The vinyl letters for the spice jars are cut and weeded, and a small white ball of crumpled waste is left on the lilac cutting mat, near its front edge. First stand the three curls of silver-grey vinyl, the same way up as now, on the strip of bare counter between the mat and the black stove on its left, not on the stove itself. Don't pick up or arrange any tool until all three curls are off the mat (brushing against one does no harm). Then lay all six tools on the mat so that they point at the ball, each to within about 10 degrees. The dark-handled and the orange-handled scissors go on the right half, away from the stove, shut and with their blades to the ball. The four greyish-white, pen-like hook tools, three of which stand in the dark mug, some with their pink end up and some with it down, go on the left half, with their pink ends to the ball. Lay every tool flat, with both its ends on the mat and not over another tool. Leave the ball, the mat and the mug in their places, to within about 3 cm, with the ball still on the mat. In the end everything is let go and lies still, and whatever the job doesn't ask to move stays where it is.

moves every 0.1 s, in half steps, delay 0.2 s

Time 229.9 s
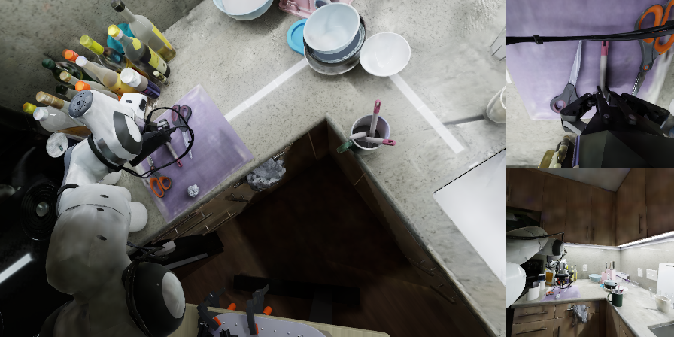C573 R368710314501600500416500445013e418599214

R503498499
R501460498
R499420496
R489400466498496499500
R481392429496494499500
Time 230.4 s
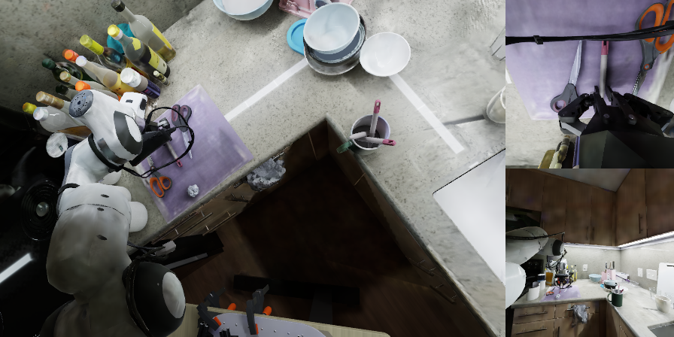C573 R368708316500600501416501445022e418598213

R471410398494492498500
R473436380494492498500
R479458380493494495500
R494474404495496496500
R499480419
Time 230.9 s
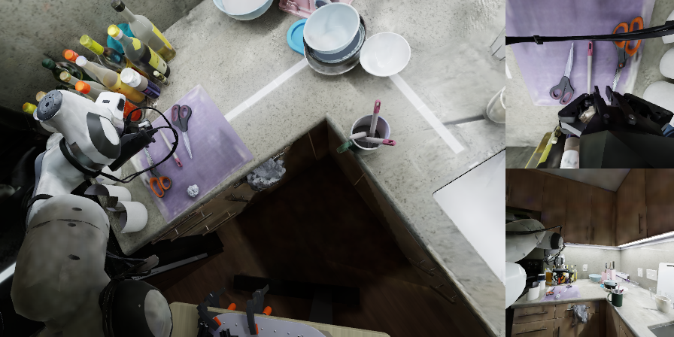C573 R361694307499600501419500442022e418589208

R503482431499496497500
R502482435
R501480439
R499480442
R500480447
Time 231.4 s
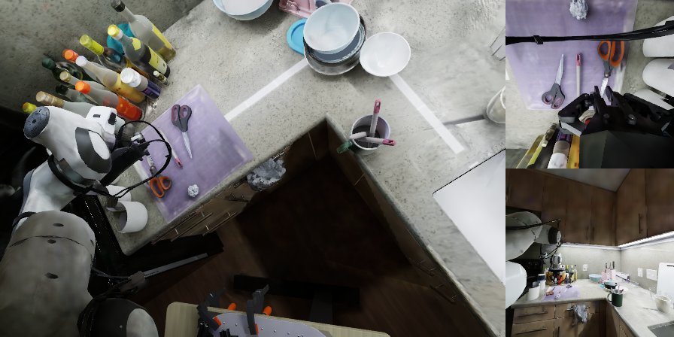C573 R359693298500600500420500441022e418582204

R500482451
R502482454500498500500
R504484455
R505484457
R505486462
